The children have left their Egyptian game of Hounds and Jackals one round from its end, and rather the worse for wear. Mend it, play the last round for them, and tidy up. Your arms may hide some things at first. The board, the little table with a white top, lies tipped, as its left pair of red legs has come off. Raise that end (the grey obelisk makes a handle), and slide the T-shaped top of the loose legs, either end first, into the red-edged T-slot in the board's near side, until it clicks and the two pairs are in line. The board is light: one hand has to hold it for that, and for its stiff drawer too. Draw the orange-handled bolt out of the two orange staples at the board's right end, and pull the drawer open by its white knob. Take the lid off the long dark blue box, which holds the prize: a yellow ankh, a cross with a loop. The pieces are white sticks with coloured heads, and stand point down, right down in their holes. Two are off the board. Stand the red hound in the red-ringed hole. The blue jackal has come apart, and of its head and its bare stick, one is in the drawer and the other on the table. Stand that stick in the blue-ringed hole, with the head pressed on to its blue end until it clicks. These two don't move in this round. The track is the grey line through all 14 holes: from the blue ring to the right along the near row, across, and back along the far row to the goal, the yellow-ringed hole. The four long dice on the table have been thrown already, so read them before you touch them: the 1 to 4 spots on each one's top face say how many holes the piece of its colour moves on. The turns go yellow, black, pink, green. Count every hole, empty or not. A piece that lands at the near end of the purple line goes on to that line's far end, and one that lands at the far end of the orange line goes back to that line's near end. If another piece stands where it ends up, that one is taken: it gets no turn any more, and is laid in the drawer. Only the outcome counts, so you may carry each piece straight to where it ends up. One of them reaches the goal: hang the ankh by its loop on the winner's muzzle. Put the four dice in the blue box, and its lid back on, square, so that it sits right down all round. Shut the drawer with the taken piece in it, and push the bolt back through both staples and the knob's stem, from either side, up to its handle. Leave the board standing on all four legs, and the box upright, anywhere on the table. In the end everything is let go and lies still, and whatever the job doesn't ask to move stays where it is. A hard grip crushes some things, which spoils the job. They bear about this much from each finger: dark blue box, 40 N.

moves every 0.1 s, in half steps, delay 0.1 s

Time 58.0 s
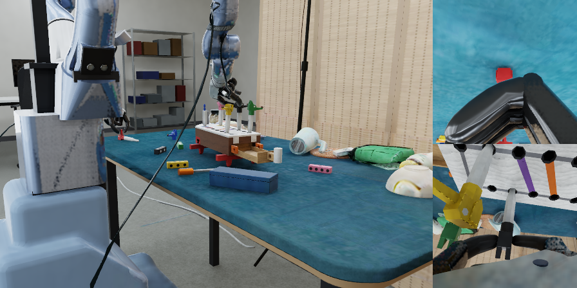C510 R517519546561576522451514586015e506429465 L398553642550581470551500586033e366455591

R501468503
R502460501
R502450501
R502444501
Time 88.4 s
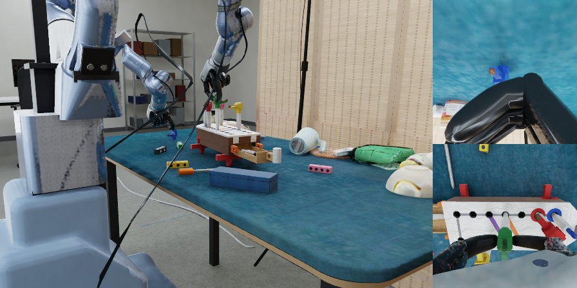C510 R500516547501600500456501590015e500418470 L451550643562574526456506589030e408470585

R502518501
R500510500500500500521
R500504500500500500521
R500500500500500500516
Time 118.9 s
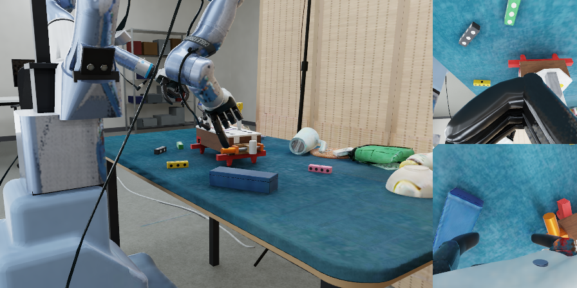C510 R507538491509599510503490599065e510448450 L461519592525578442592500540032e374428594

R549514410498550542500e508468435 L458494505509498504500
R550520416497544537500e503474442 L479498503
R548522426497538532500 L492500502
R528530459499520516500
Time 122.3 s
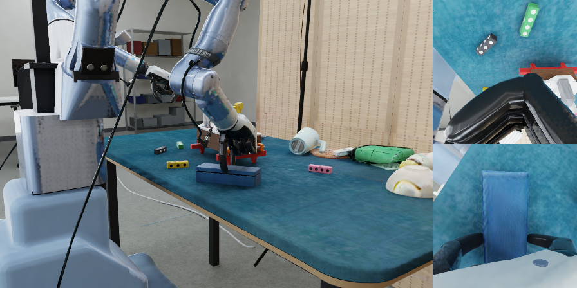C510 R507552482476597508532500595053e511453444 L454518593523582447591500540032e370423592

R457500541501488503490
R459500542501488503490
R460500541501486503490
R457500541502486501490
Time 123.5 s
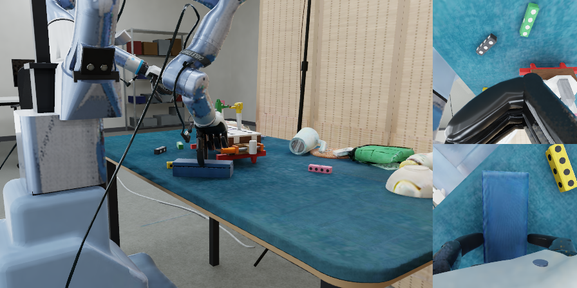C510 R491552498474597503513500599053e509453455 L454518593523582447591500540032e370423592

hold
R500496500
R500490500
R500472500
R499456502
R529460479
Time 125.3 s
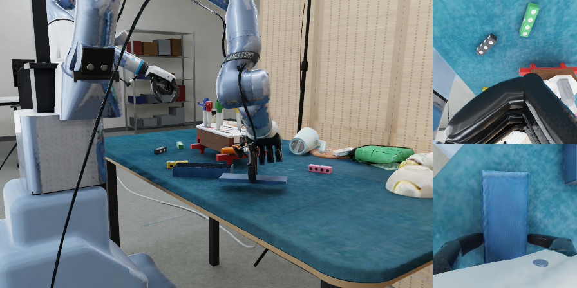C510 R522555466475597504518500598053e510453432 L454518593523582447591500540032e370423592

R500524500
R499514502500500500525
R499506502500500500525
R501500503502502501521
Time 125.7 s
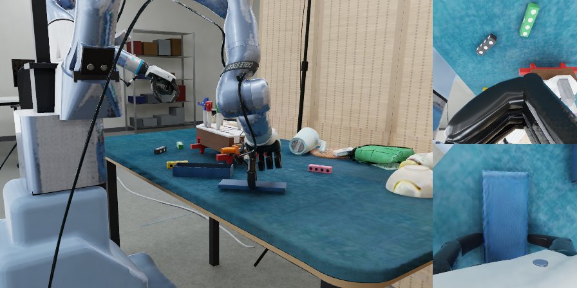C510 R522558466475597504518500598058e509457432 L454518593523582447591500540033e370423592

R501500503502500501507
hold
hold
hold
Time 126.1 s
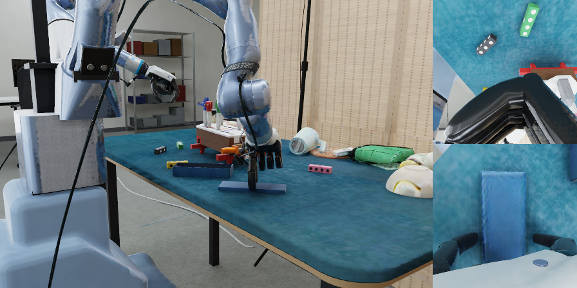C510 R522558466475597505519500598066e509457432 L454518593523582447591500540033e370423592

hold
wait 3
R506466499 L513484456504518491518
R513432499498502499500 L525468413508536481518
R544438525496508488496 L534460390509544477525
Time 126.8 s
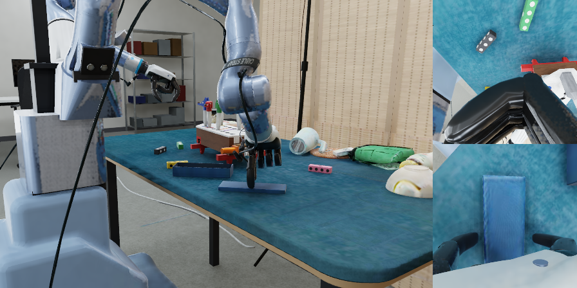C510 R522555466474596505518500598066e510454433 L455516588522582447594495533042e370423592

R564466551494514481500 L533460394510542478518
R570484572492516480500 L532460393510544478524
R572488578491516477500 L533458392510544478518
R571492580491518477492 L533464392509542480526
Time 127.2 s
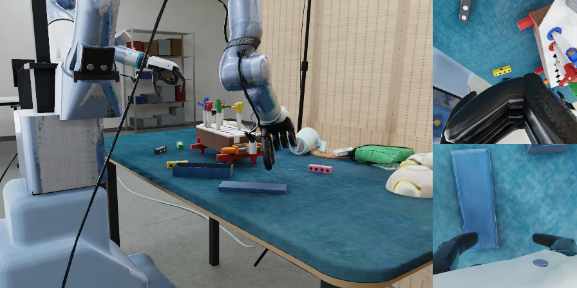C510 R535548476488599501527502596066e512444441 L461508566519583447598479502070e371426593

R571494580492518480492 L534468393509540480520
R569496581492518480490 L539496401508528488515
R570494582491516477495 L540524406506518499508
R567494582493516478493e486512556 L538554412500506510506
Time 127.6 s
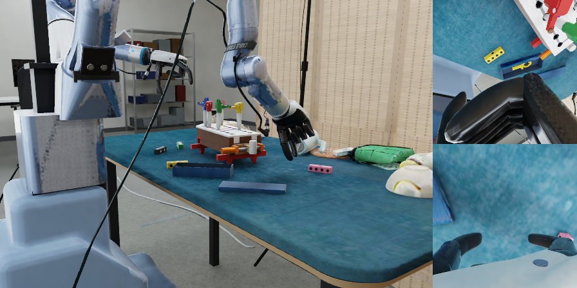C510 R551547491505600495540503592055e511442453 L468505546515585450593470477093e378433595

R569496583493516478495e482522558 L540568416500498514500
R563500574494516481493 L538576412496494519500
R555502569495514482500 L538578412496494519500
R528516541497508491500 L540580416499494519500
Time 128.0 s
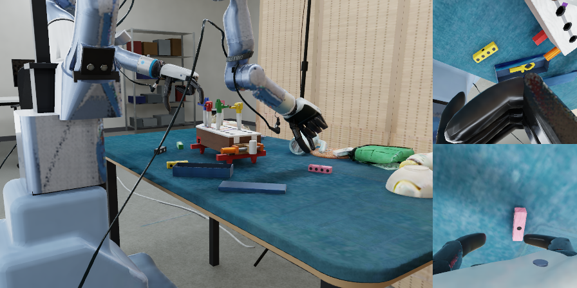C510 R566546506521597488550500587044e507447464 L477519530508588453595479477094e395450594

R505528518 L541580419502494518500
R497534501 L541578419503494517500
R498532499 L541578419503494517500
R499520502 L538578419503494517500
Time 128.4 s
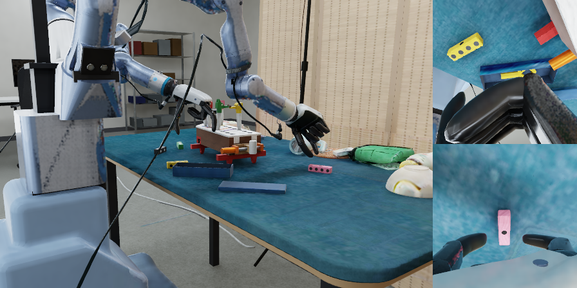C510 R568550510523596487552500585043e505453467 L485536515499590456598491481095e417463583

R498510499 L537574421504496515500
L521564444503498509500
L506554463
L500532483
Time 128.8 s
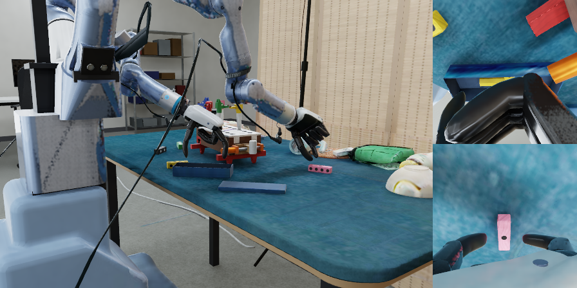C510 R568552510523596487552500586043e504455467 L492550502493591458599500484095e429472568

L497510491
hold
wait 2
L501512496
L500524493
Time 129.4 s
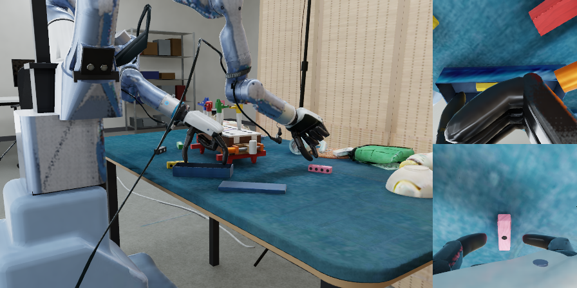C510 R568552510523596486552500586043e504455467 L492553501493591458599500483095e429475565

L496530488
L496530488
L497518493
L498508496e513494492
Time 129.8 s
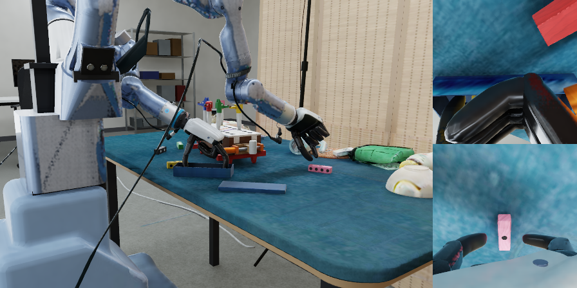C510 R568552510523596486552500586043e504455467 L491558500493591458599500484095e428477563

L499502497499500502460e513490495
L500500500502500501460
L502500501500500500460
L500498500500500500460
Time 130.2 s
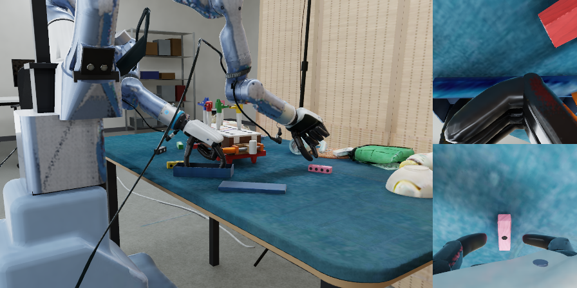C510 R568552510523596486552500586043e504455467 L491559499492590458599501484075e429477562

L500498500500500500460
L500500500500500500460
hold
hold
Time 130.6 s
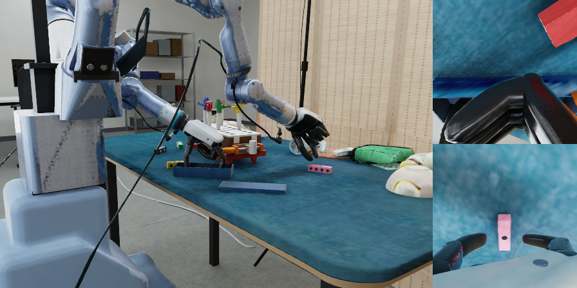C510 R568552510523596486552500586043e504455467 L491559499492590458599501484075e429477563

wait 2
L501494503482500502490
L501488506462502506490
L503484517469502506490
L500482510481502504490
L497480491489500502490
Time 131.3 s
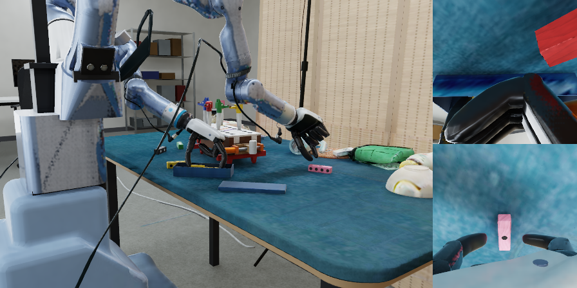C510 R568552510523596486552500586043e504455467 L492556500489580440599500483075e424476569

L495484482
L496470481
L497456486
L489450527487492501490
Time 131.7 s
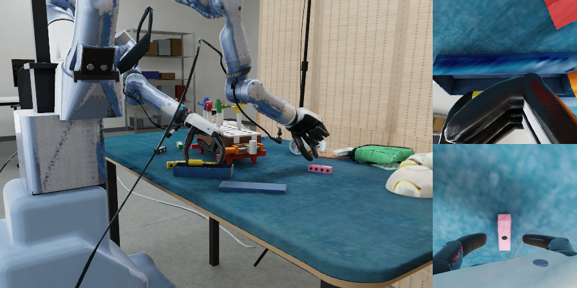C510 R568552510523596486552500586043e504455467 L490551497488578438598501483075e423474572

L477452562477486501490
L466462596472480502490e404482577
L459462600467478502490e379486570
L453470608469480503490
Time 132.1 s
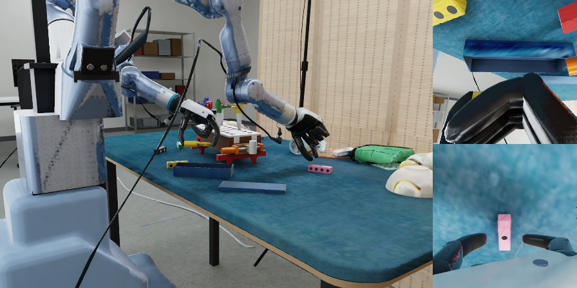C510 R568552510523596486552500586043e504455467 L486540509495564423600500494075e411470582

L451468607468480505490
L452468610471480504490
L456474603474480502490
L467490570490490500490
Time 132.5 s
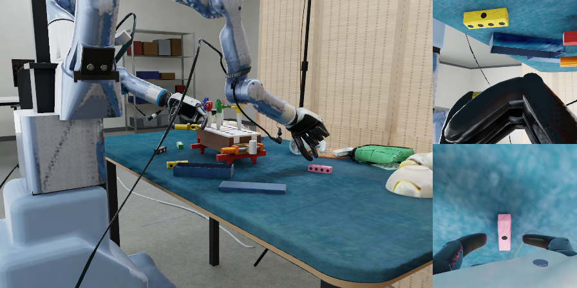C510 R568552510523596486552500586043e504455467 L477532529507540409599504510075e384468590

L466484571488490499490
L460470587472484502490
L453470608473482501490
L453466601473482501490
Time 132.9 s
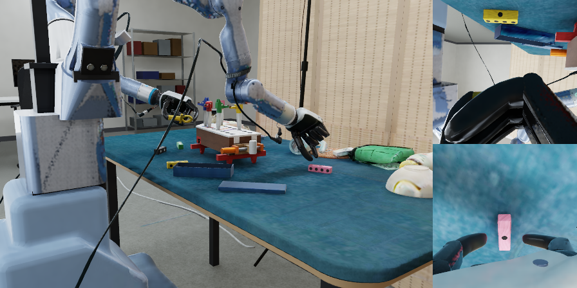C510 R568552510523596486552500586043e504455467 L470527546518523404597509520076e379458593

L462468595472482502490
L472470595472482502490
L497478583476486500490
L520484574480488501490
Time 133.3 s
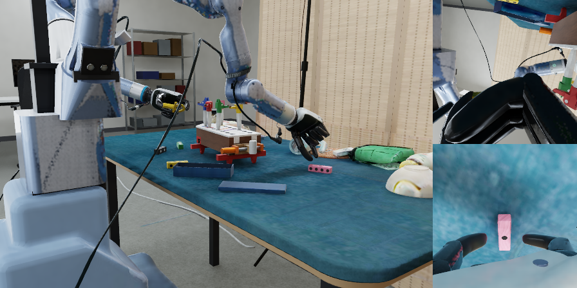C510 R568552510523596486552500586043e504455467 L463521566531502405593517531076e379451595

L549490560483490500490
L564496556486492500490
L572498551486492500490
L573500552487492501490
